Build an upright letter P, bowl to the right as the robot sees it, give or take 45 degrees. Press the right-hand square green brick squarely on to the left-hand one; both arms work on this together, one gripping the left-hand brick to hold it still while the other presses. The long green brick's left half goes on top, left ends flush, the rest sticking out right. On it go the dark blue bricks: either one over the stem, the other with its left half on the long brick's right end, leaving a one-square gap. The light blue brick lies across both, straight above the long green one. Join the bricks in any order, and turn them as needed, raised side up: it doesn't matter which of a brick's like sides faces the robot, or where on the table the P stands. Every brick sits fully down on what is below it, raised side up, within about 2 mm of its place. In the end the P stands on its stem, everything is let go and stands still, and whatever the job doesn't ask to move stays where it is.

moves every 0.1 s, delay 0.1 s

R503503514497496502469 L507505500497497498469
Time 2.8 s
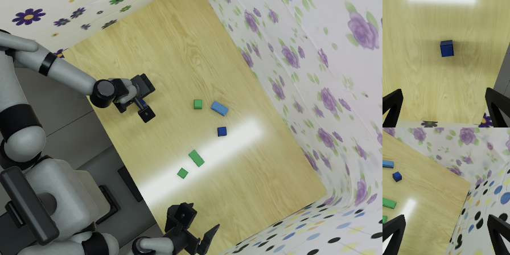C583 R507765224566560546573462443089e426732137 L450826317503600502418503443089e374740331

R507507527494492503469 L514509501495494496468
R509508535492490503482 L517513501494493495482
R503516533491490504500 L516514498493493495500
R499521532491488504500 L516513500493492495500e507509502
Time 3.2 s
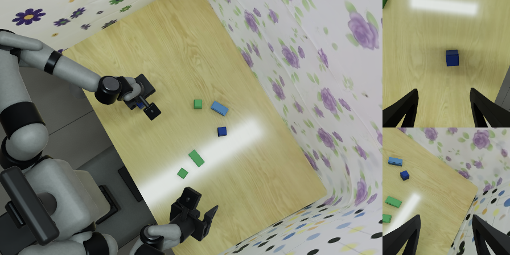C583 R509767233559565548579463452056e436720143 L455829317507600497422504438056e376744332

R497520525492490504500 L513511500494494495500e507505501
R496521522491490504500 L515509501494494494500
R493524523490488504500 L518509501493492493500
R493521518492490504500 L511510501495493495500
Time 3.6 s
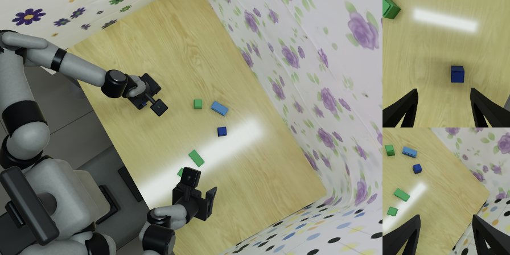C583 R508776245547575547588463471056e450710153 L462834317516598488430503429056e378748333

R493522515492490503500 L510510498494493495500
R492526516490488503500 L516509500493492492500
R493521512492491503500e515491522 L512508502495494494500
R491522510492490503500e514492522 L509510500495493495500
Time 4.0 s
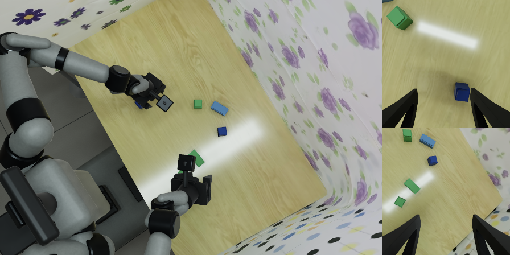C583 R504786251536582544593465489056e459706162 L466837316525595482437502423056e378754334

R491527510490488502500 L515509501494491492500
R494520508492491501500 L511507502496493494500
R491524506491491503500 L509509501496493494500
R492529505488488502500 L515508501494491491500e500510499
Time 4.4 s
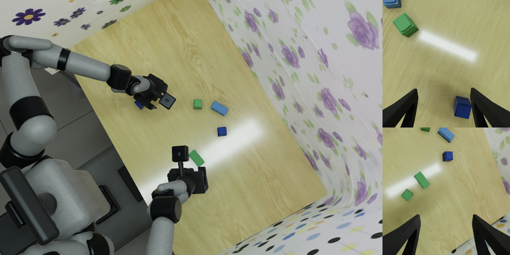C583 R501794255527588539595468506056e465704171 L471841316535591479445502417056e378758333

R493523504491491502500 L509507502496494494500e501506499
R492524501490492502500 L508508502497494495500
R494530500488490501500 L514509501495491491500
R492525500490491501500 L510508501496493494500
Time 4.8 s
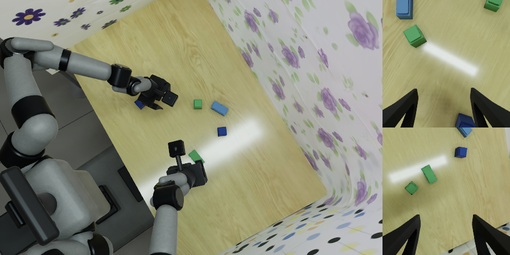C583 R498803258521593531593472523056e471705180 L476843316546586477453502412056e378762333

R491526497490491501500 L508509502496493494500
R494531497487490500500e519512525 L514508503496491491500
R494526497490492500500e517512520 L510508503497493494500
R492525498491492500500 L508509500497493494500
